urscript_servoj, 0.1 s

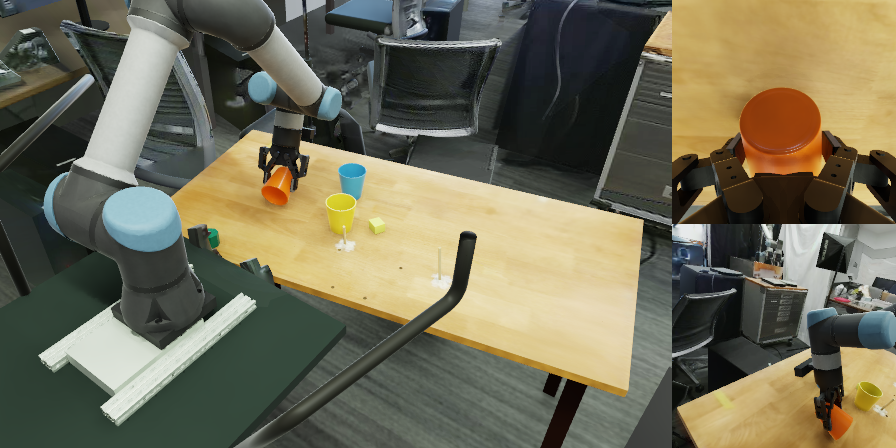R joints -174 -48 95 -112 -94 -8, 523 168 57, -41 -11 -90, 25 -97 0, 66. Camera -427 -711 909, 64 47 -61, 59 -81 0
servoj([-3.0442, -0.8370, 1.6626, -1.9608, -1.6400, -0.1433])
rq_move(56)

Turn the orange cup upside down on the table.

servoj([-3.0399, -0.9068, 1.7868, -2.2200, -1.6084, -0.1591])
rq_move(176)
